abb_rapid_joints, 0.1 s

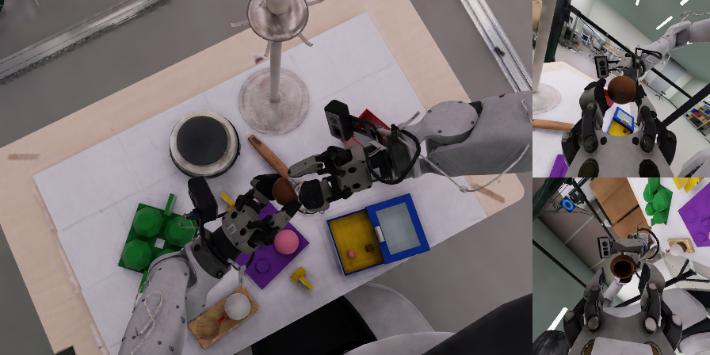R joints -17 -34 -33 -92 92 -24 37, 325 -88 216, 23 95 -20, -56 -4 -83, 61. L joints 63 -75 -29 -53 57 -57 41, 322 -65 212, 20 -94 27, -83 -2 56, 48. Camera 230 20 1024, 16 -8 -98, -46 -89 0
T_ROB_R: MoveAbsJ [-16.6,-33.7,-33.5,-92.3,91.8,-24.0,37.3], vmax, fine, tool0;
T_ROB_R: g_MoveTo 61.2;
T_ROB_L: MoveAbsJ [63.4,-75.1,-29.2,-52.8,57.2,-56.6,41.0], vmax, fine, tool0;
T_ROB_L: g_MoveTo 48.0;

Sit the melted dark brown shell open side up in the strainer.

T_ROB_R: MoveAbsJ [-16.8,-34.5,-33.4,-92.7,91.5,-24.3,36.3], vmax, fine, tool0;
T_ROB_R: g_MoveTo 62.0;
T_ROB_L: g_MoveTo 42.9;
